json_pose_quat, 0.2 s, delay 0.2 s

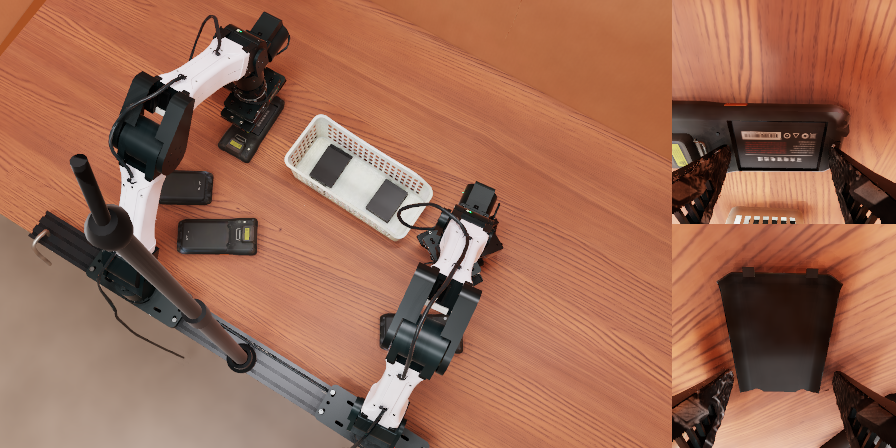R 332 -217 14, -2 0 -100, -53 -85 1, 78. L 410 256 33, 0 -1 -100, 100 1 0, 83. Camera -54 -205 1394, 24 15 -96, 52 -85 0
{"right": {"position": [0.332, -0.217, 0.014], "rotation": [0.004, 0.962, -0.273, -0.009], "gripper": 0.078}, "left": {"position": [0.410, 0.256, 0.033], "rotation": [0.005, 0.704, 0.710, -0.002], "gripper": 0.083}}

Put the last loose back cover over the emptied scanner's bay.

{"right": {"position": [0.335, -0.216, 0.012], "rotation": [0.001, 0.961, -0.276, -0.003], "gripper": 0.076}, "left": {"gripper": 0.081}}
